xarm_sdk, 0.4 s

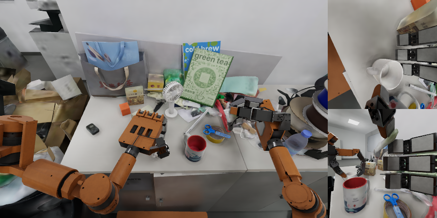R 489 -248 234, 5 100 -3, -59 5 81, 11, tips -134 -61 123, -116 -78 115, -87 -99 113, -67 -125 102. L 433 13 66, -15 -13 -98, 87 44 -19, 49, tips -132 57 131, -150 121 126, -117 141 128, -93 165 116. Base. Head 0 46. Camera 85 1 656, 69 0 -72, 1 -100 1
right.set_servo_cartesian([489.2, -248.0, 234.0, 91.9, 36.2, 178.5])
right.set_gripper_position(82)
right.move_thumb(-134.4, -60.6, 123.3)
right.move_index(-115.6, -77.6, 114.7)
right.move_middle(-86.6, -98.8, 113.2)
right.move_ring(-67.2, -125.5, 102.0)
left.set_servo_cartesian([432.9, 12.9, 66.2, -168.8, 2.8, 117.5])
left.set_gripper_position(346)
left.move_thumb(-132.2, 57.1, 131.1)
left.move_index(-150.1, 121.2, 126.0)
left.move_middle(-117.1, 140.5, 127.6)
left.move_ring(-92.8, 165.4, 116.2)
base.move(0.0, 0.0, 0.0)
head.move(0.0, 46.0)

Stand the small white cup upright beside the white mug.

right.set_servo_cartesian([489.2, -247.9, 234.0, 92.0, 36.1, 178.6])
right.set_gripper_position(75)
right.move_thumb(-134.1, -60.8, 123.1)
right.move_index(-115.8, -77.8, 114.7)
right.move_middle(-87.1, -99.3, 113.4)
right.move_ring(-67.7, -125.9, 102.2)
left.set_servo_cartesian([433.6, 13.2, 63.1, -168.8, 2.8, 117.5])
left.set_gripper_position(337)
left.move_thumb(-132.9, 57.0, 131.0)
left.move_index(-150.2, 121.4, 126.8)
left.move_middle(-117.1, 140.5, 127.7)
left.move_ring(-92.0, 164.5, 116.3)
head.move(0.0, 45.9)
